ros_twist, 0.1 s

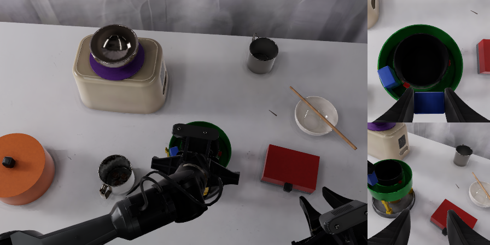R 186 -208 334, 78 34 -53, 43 -90 5, 36. L 278 -7 241, 56 -11 -82, -14 -99 4, 29. Camera 5 6 981, 43 3 -90, 7 -100 0

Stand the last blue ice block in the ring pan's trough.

right_twist: {linear: {x: 0.000, y: 0.000, z: 0.000}, angular: {x: 0.00, y: 0.00, z: 0.00}}
right_gripper: {position: 0.037}
left_twist: {linear: {x: 0.002, y: 0.004, z: -0.027}, angular: {x: 0.03, y: -0.02, z: 0.04}}
left_gripper: {position: 0.000}
